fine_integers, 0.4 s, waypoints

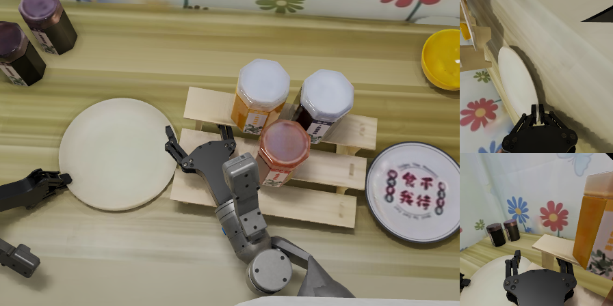R 419 139 137, 87 49 4, 49 -87 -8, 70. L 347 365 18, 46 -64 -61, -35 49 -79, 6. Camera 119 65 894, 32 2 -95, 5 -100 0
41854,13919,13742,-18845,-4116,-19130,6995,34650,36468,1801,-7963,24718,-12185,584

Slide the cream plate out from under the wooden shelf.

41819,13950,13760,-18824,-4134,-19126,6946,34584,37360,1647,-8059,24799,-12051,0
